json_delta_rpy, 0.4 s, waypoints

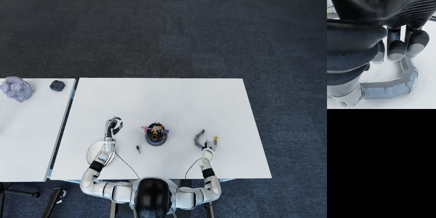R 317 -294 34, 23 45 -87, 88 -48 -2, 32, tips -39 72 130, -38 117 130, -32 75 77, -47 78 73, -57 81 60. L 352 222 278, 59 -81 3, 68 52 52, 12, tips 15 83 128, 12 109 127, 14 81 76, 29 84 75, 42 84 66. Camera -6 -28 1121, 48 2 -88, 8 -100 2

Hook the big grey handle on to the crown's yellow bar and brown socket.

{"right": {"position": {"x": -0.4, "y": -0.3, "z": -18.0}, "rotation": {"roll": -0.4, "pitch": 0.1, "yaw": 0.5}, "grip": 0.43, "thumb": {"thumb_x": 0.0, "thumb_y": 0.1, "thumb_z": 0.0}, "index": {"index_x": -0.1, "index_y": -0.8, "index_z": -0.2}, "middle": {"middle_x": 0.0, "middle_y": 0.0, "middle_z": 0.1}}, "left": {"grip": 0.19, "thumb": {"thumb_x": 0.1, "thumb_y": 0.2, "thumb_z": -0.1}, "index": {"index_x": 0.0, "index_y": -0.3, "index_z": -0.1}, "little": {"little_x": 0.0, "little_y": 0.0, "little_z": 0.1}}}
